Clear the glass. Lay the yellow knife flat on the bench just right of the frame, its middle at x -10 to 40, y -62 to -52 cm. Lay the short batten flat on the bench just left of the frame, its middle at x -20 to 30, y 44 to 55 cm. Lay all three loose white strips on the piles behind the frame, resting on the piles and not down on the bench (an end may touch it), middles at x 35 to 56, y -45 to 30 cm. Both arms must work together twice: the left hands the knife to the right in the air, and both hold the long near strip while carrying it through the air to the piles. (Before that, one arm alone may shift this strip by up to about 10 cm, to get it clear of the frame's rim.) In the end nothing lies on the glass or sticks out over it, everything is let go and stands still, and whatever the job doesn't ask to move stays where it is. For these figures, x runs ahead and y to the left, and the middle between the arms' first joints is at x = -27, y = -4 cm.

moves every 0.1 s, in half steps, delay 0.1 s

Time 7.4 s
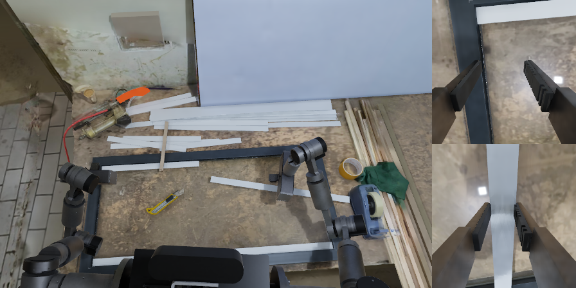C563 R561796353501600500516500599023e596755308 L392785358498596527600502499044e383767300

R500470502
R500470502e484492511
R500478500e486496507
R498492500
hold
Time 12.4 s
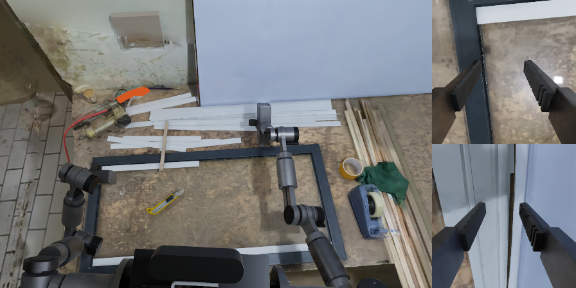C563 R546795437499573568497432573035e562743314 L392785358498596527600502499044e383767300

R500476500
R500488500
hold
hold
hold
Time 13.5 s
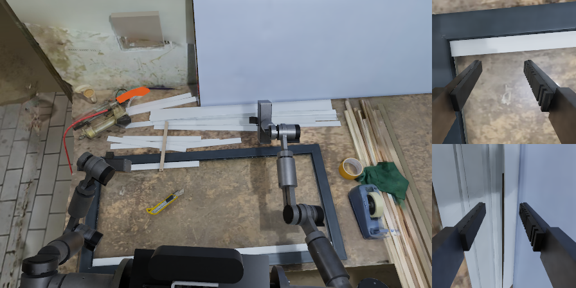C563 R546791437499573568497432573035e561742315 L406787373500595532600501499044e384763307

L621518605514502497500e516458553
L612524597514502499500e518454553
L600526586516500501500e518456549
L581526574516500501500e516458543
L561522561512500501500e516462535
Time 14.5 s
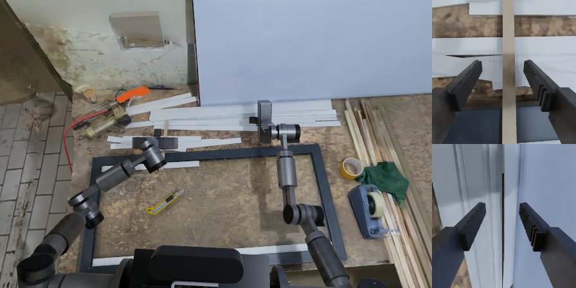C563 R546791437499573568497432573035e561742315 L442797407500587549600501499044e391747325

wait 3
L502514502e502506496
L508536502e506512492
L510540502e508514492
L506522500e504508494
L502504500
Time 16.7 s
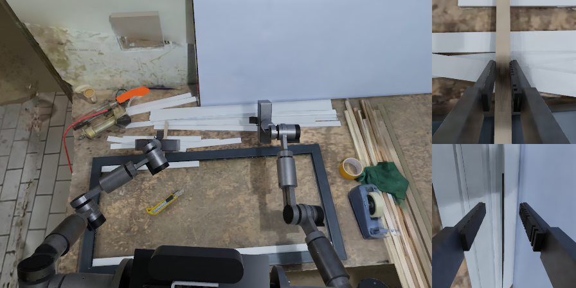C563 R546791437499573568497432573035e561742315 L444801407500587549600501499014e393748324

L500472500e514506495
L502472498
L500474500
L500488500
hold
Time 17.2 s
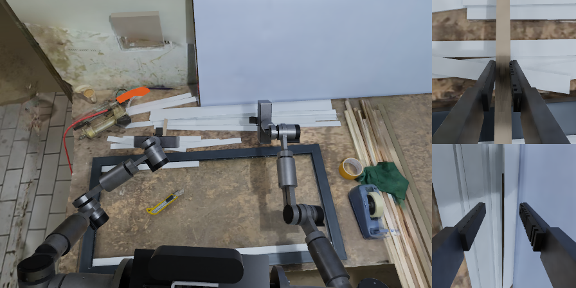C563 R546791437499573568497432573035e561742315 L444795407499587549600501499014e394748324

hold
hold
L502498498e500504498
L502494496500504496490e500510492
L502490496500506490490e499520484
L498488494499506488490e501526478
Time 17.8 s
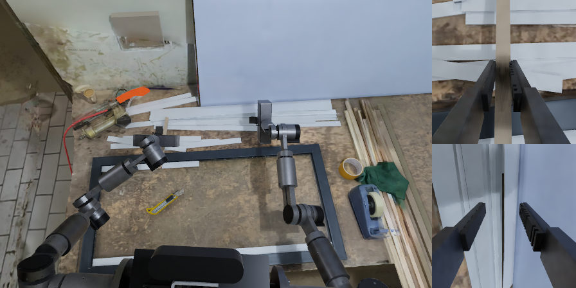C563 R546791437499573568497432573035e561742315 L445792407503587550600498497014e395749323

L492484490499508486490e505532472
L480482491499508486490e506536466
L463482490501506484490e508542458
L445484488505504486490e506544452
L421492484507500488490e507546444
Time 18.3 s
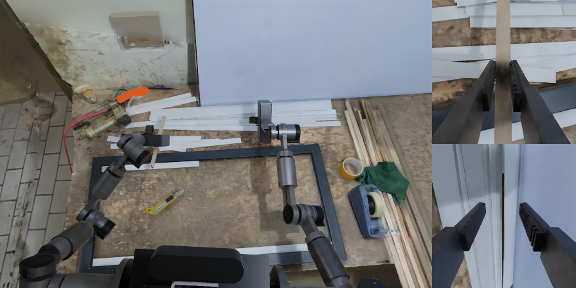C563 R546791437499573568497432573035e561742315 L439787405518585550598486490014e396758315

L401500478508498492490e509546440
L382508467508494494490e513542437
L368514454506492498490e513540435
L357520442506488504490e513534435
L355528428504486508490e515532433
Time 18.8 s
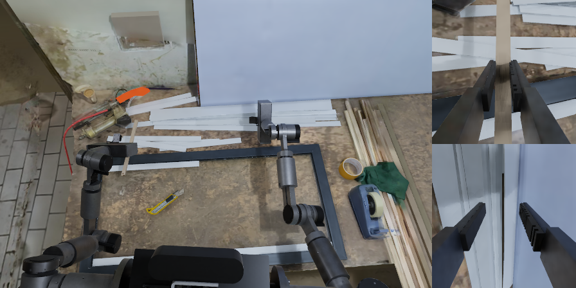C563 R546791437499573568497432573035e561742315 L409787397520580557598482491014e398769299

L358534414503486512490e513528435
L366530406501486514490e513522437
L380528403497486514490e514518445
L400524410497488514490e512512453
L420518420497492514490e510510460
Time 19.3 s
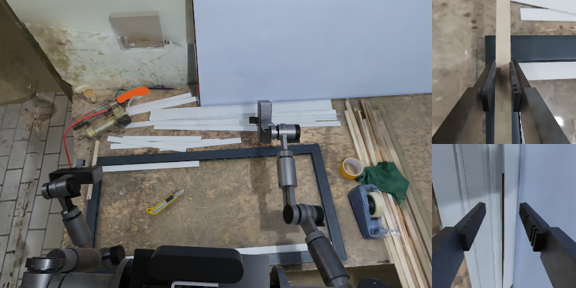C563 R546791437499573568497432573035e561742315 L374794374503580560600494503014e402775283

L443514436496494510490e507506470
L468508463498496506490e503504484
L487502487e502502494
hold
hold
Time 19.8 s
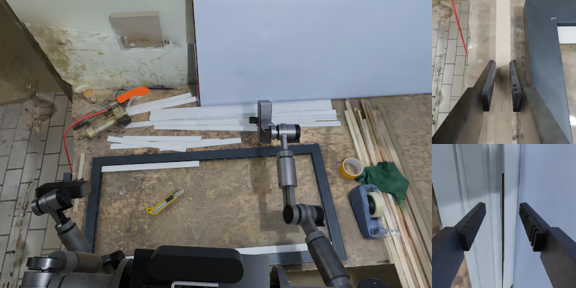C563 R546791437499573568497432573035e561742315 L364796363496581558600501507014e404777277

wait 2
L500518500e504502492
L500550500e513506471
L502556498e515506467
L502528498e505502486
L500506500
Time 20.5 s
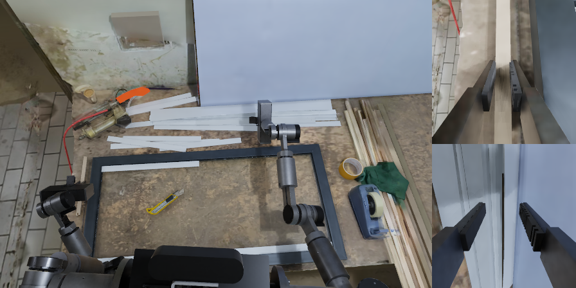C563 R546791437499573568497432573035e561742315 L363804363495581558600501507014e406778273

hold
hold
hold
L500500500500500498520
L500498500500500498520
L500488500500500500514
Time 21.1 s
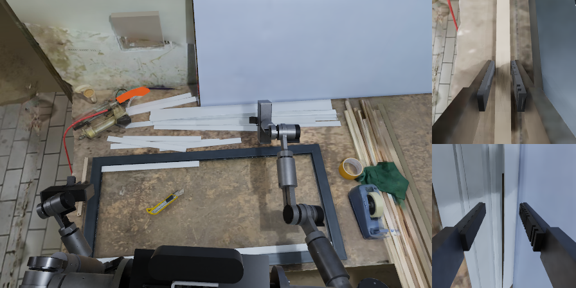C563 R546791437499573568497432573035e561742315 L364805363496581559600500507024e406778272

L500478500
L500472500
L500470500
L500470500
L500472502
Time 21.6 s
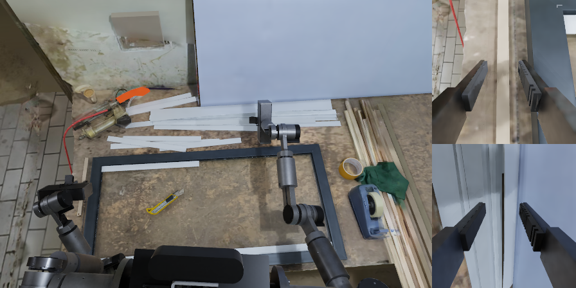C563 R546791437499573568497432573035e561742315 L364799362496581558600500507032e405777275

L500472502
L500476500e503492526
L500488500e507494518
L498496502
hold
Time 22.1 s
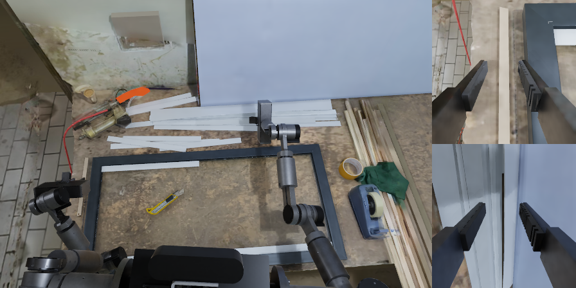C563 R546791437499573568497432573035e561742315 L364794363496581558600501507032e404776280

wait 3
L512500509500506500500e498498506
L546504538500526500500e491496518
L589506572500552500500e480490537
L628504588500574500500e470484553
L656502587502588500500e465478564
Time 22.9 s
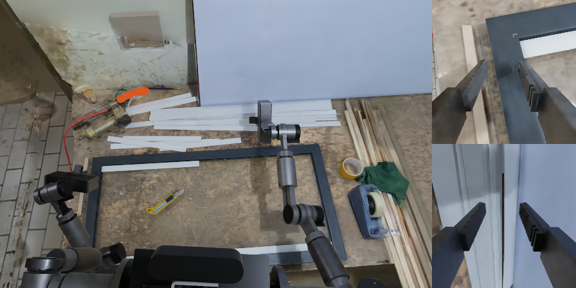C563 R546791437499573568497432573035e561742315 L378795373512582557598500479032e401774286

L667500571504596500500e463470568
L664498547504598498500e461464570
L649496519504594496500e459460570
L626494498502584496500e461458564
L595494484502572494500e464458556
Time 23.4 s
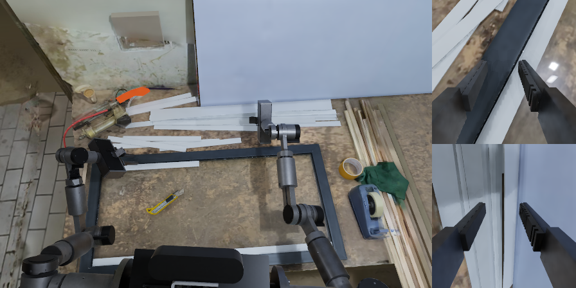C563 R546791437499573568497432573035e561742315 L420796385554580528546500411032e392766302

L569494479502558492500e472462545
L543494482500542494500e478468535
L522496489500524496500e487480521
L508496496500508498500e494492508
hold
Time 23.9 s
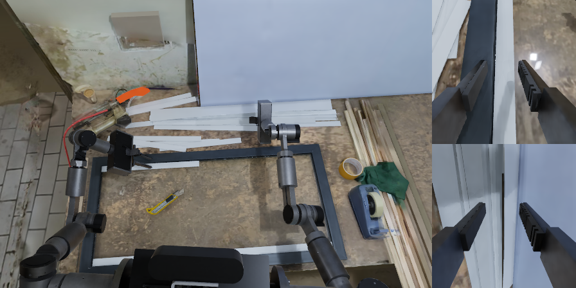C563 R546791437499573568497432573035e561742315 L434795381564576504507500400032e386759312

hold
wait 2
L500506500e500500500
L500518500e500502496
L500520500e500504496
L500510500e500500500
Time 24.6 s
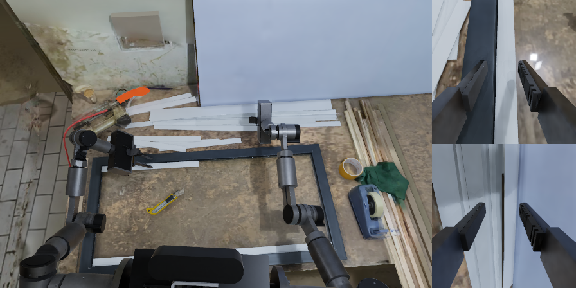C563 R546791437499573568497432573035e561742315 L434796381565576505507500400032e386759312

hold
hold
hold
hold
L500502500500500500468
L500502498500502500468
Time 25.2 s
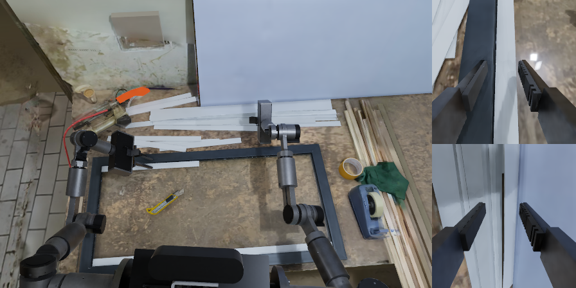C563 R546791437499573568497432573035e561742315 L434797381565576505507500400027e386759312

L500512498500502500478
L500524500500500500491
L500522500
L500514498
L500508496
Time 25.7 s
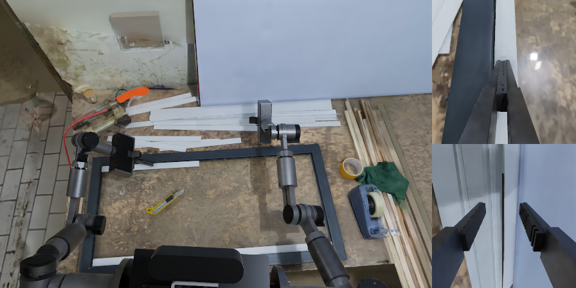C563 R546791437499573568497432573035e561742315 L434801381565576505506501400000e386760311

L500506494
L499504484
L501504476
L501506470
L501504470
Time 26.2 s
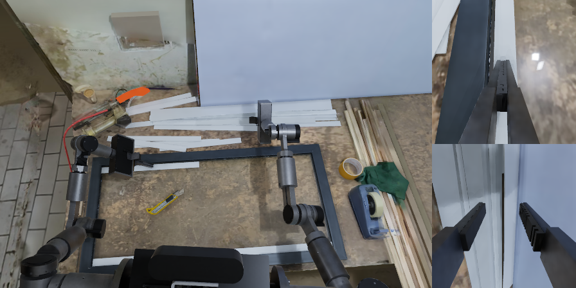C563 R546791437499573568497432573035e561742315 L434801379565576506507503400000e385762308

L501504472
L501506472
L499506480
L499506482
L501504478
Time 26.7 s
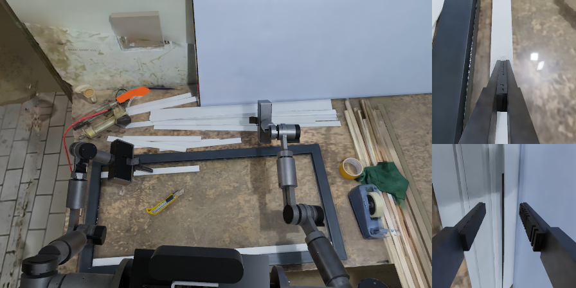C563 R546791437499573568497432573035e561742315 L434801374565576507507503400000e386765304

L501504480
L499500488
L498494494
L500484496
L500476498
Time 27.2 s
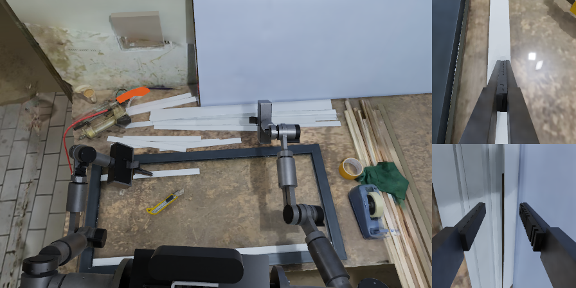C563 R546791437499573568497432573035e561742315 L434801370564576505507501400000e386766302

L500484500
L498496504499500516500
L498500506497500530500
L500498506499500522500
L498500506499500520500
